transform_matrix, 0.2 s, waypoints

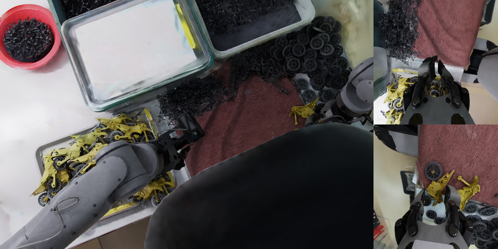R 169 -363 23, -22 29 -93, 96 21 -16, 47. L 258 9 96, 4 -55 -83, -98 -18 7, 1. Camera 194 29 944, 14 -6 -99, -37 -93 0
right matrix: -0.153 0.963 -0.220 0.169 0.932 0.215 0.293 -0.363 0.330 -0.161 -0.930 0.023; gripper: 0.047
left matrix: 0.186 -0.981 0.044 0.258 -0.814 -0.180 -0.552 0.009 0.550 0.067 -0.833 0.096; gripper: 0.001

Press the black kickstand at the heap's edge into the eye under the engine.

right matrix: -0.154 0.964 -0.218 0.169 0.931 0.215 0.294 -0.362 0.331 -0.158 -0.930 0.021
left matrix: 0.186 -0.982 0.045 0.258 -0.814 -0.179 -0.552 0.009 0.550 0.066 -0.832 0.096; gripper: 0.000
